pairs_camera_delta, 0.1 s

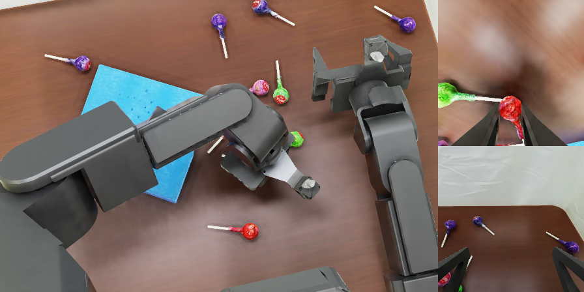R 198 -148 1007, -19 -78 59, 98 -20 6, 99. L 64 32 1055, 7 29 96, -63 75 -18, 25. Camera 1055, 0 -24 -97

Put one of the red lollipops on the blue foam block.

L: position x=-3 y=+1 z=+1 rotation rx=-0.1 ry=-0.4 rz=+0.1 grip=-25
